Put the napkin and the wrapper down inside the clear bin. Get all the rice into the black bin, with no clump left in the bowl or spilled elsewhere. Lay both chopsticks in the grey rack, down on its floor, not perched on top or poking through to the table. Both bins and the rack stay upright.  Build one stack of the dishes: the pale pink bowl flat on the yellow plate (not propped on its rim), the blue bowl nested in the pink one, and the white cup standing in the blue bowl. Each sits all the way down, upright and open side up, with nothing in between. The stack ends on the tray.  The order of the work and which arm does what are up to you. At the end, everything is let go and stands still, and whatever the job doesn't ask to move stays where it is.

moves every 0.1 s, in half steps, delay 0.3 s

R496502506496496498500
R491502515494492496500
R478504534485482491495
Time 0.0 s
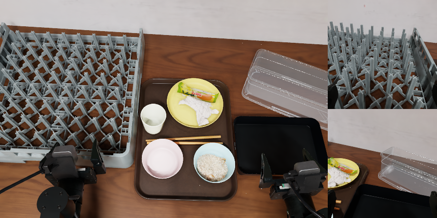C563 R575663305495509599599487506092 L450668315496514599600492505091

R471500546481474487495
R464492555477468484494
R458472561483462481500
R454462565487460481494
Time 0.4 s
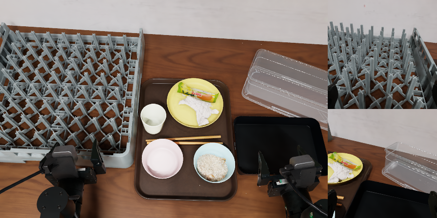C563 R574667308490518598598486512089 L450668315496514599600492505091

R454464567489458481500
R455464569489458481494
R454470567487458481500
R455470569489456481494
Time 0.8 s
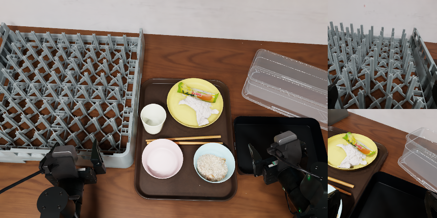C563 R568670317476538590594484531082 L450668315496514599600492505091

R451466572489454483500
R451468574489454483495
R451468574491454483500
R451470576491456483494
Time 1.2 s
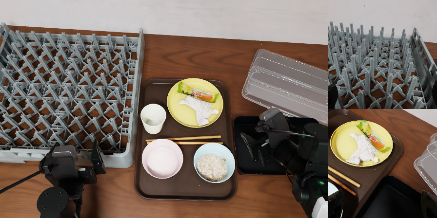C563 R563672327464555575585485551074 L450668315496514599600492505091

R451474576491456485495
R453476577491456485494
R453478577491456485500
R451482582491454487494
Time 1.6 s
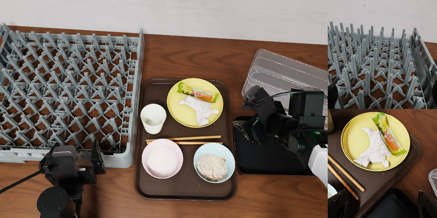C563 R557673337455570556571490569067 L450668315496514599600492505091

R452486583491454487495
R452502585493458488494
R451512582495462490500
R457516571497468492500
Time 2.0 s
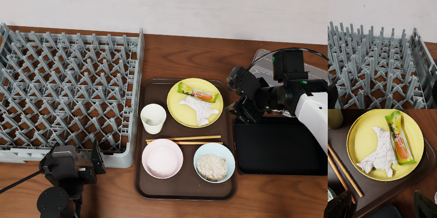C563 R551673347452581533555498583060 L450668315496514599600492505091

R466520558504478496500
R475520546508486499500
R482518533508492499500
R482516531508494499500
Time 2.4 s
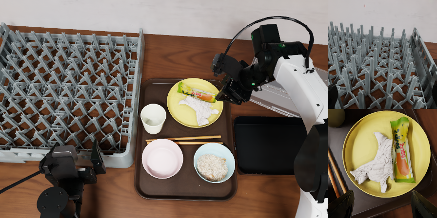C563 R545678358452586517540505591056 L450668315496514599600492505091

R482512531508494499500
R482510529508494501500
R486504525508496501500
R486504523506496502500
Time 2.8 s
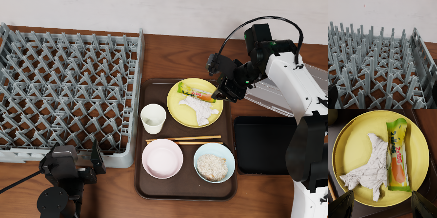C563 R543682361452587515538505592056 L450668315496514599600492505091

R486504523506496502500
R484508525506496502500
R484508523506496502500
R485502521506496502500
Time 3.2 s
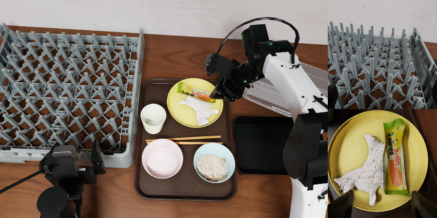C563 R542684363452587516537504593056 L450668315496514599600492505091

R487496519506496502500
R487492519508496501500
R489492517508496501500
R489494517506496502500
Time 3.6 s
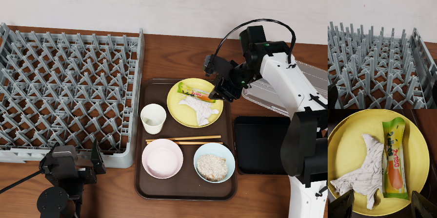C563 R542687364452587515537505593056 L450668315496514599600492505091

R489494515506496502500
R489494515506496502500
R489494515506496502500
R489494515506496502500
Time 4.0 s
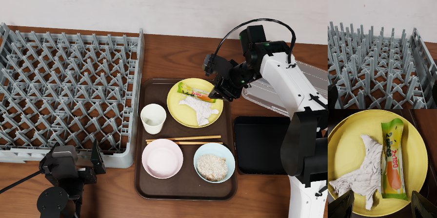C563 R542686364452587515537504593056 L450668315496514599600492505091

R489494515506496502500
R489496511
R492498507
R496498504
R498498504
R498498504
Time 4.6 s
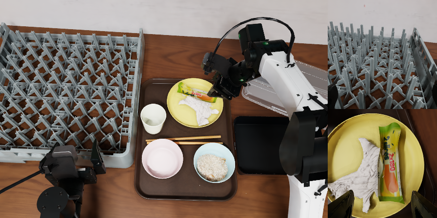C563 R541686365452586517536502593056 L450668315496514599600492505091

hold
hold
hold
hold
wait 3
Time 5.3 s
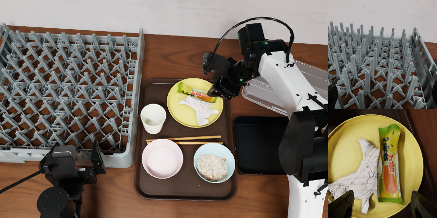C563 R541686366452586517536502593056 L450668315496514599600492505091

R490514505
R485530509500496500500
R475554514498494500500
R471566514498492500500
R473564512498492500500
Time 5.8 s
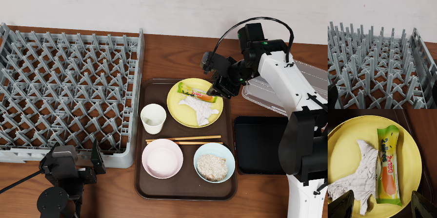C563 R540686367452586517535501594056 L450668315496514599600492505091

R480542507
R488530505
R492522507
R496526500
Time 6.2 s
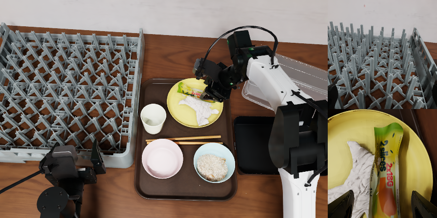C563 R536698369451586514532503595056 L450668315496514599600492505091

R497534492
R497536486494500498500
R499538482492500499500
R499542480492500499500
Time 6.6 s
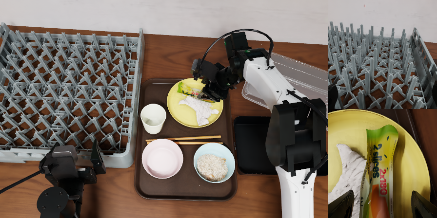C563 R535700372451585517531499595056 L450668315496514599600492505091

R500544478490500499500
R502546476490500499500
R502538476490500499500
R502530476490500499500
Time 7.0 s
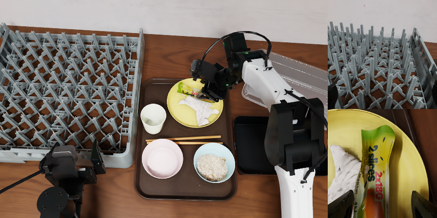C563 R534702373450585518531498595056 L450668315496514599600492505091

R502526478492500499500
R500524478492500499500
R502524478492500499500
R503522480492500499500
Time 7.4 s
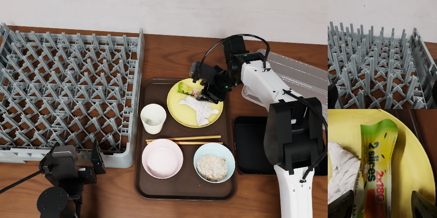C563 R534704372450585518531498595056 L450668315496514599600492505091

R501522480492500499500
R501522480492500499500
R503522480492500499500
R503522480492500499500
R503522480492500499500
R501522480492500499500
R501522480492500499500
R501518482492500499500
R501518484494500498500
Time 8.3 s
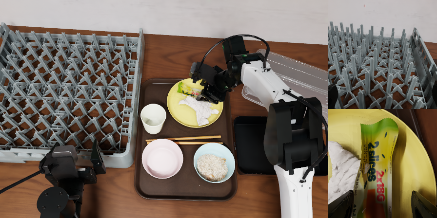C563 R534704372451585517531499595056 L450668315496514599600492505091

R501518484494500498500
R501516484494500498500
R501516484494500498500
R501516484494500498500
R501516484494500498500
R501516484494500498500
R501516484494500498500
R501510490
R500504494
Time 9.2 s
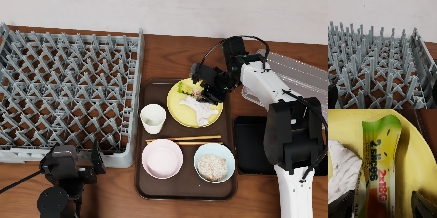C563 R535705371451585516531500595056 L450668315496514599600492505091

hold
hold
R502502498
hold
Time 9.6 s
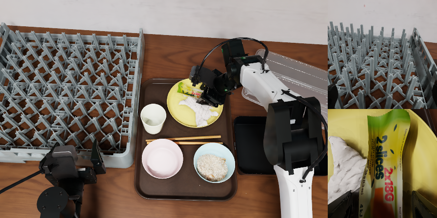C563 R534707370451586515531501595056 L450668315496514599600492505091

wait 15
R500502500500500500460
R500502500500500500460
R500502500500500500468
R500500500500500500470
R500500500500500500470
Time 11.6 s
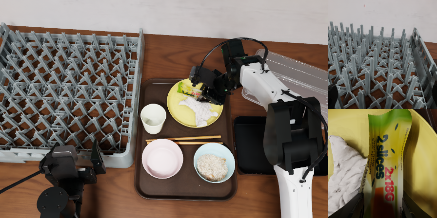C563 R535707370451586514531501595034 L450668315496514599600492505091

R500500500500500500470
hold
hold
hold
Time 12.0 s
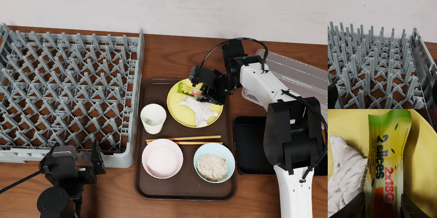C563 R535707370451586514531501595032 L450668315496514599600492505091

hold
R500484500502500500490
R500468500504500498490
R500424502509502491490
R500380506515504487490
R499336514525504484490
R494346532531502490490
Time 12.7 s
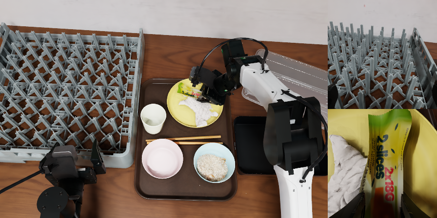C563 R535707369452586513531502595032 L450668315496514599600492505091

R495322542539504491490
R498360534532504496490
R514350527532504492490
R528330522531506490490
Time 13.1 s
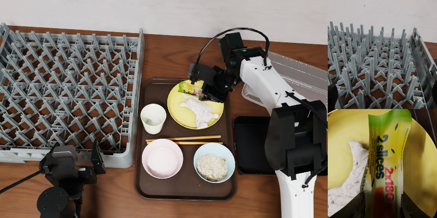C563 R535696366459590513531500595032 L450668315496514599600492505091

R524346524532504492490
R542360529536504496490
R565386520532504496490
R585402512528504494490
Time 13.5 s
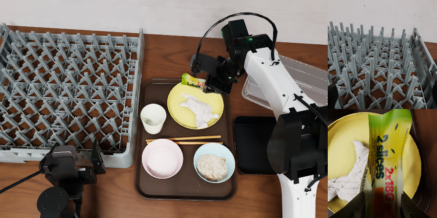C563 R537684367465592517532495595032 L450668315496514599600492505091

R573420507522504495490
R572434503520502495490
R576448497518502495490
R584452494518500493490
